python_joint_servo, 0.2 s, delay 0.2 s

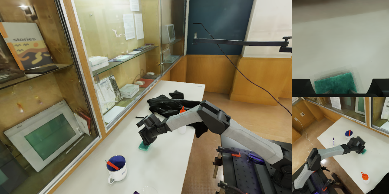R joints -10 157 119 -7 5 4, 625 -119 24, 68 -21 -70, -29 -96 1, 32. Camera 344 500 707, 35 -82 -46, -93 -36 -7
arm.servo_j([-0.169, 2.739, 2.080, -0.118, 0.095, 0.077])
arm.gripper.move(0.032)

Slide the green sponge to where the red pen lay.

arm.servo_j([-0.161, 2.712, 2.057, -0.141, 0.092, 0.094])
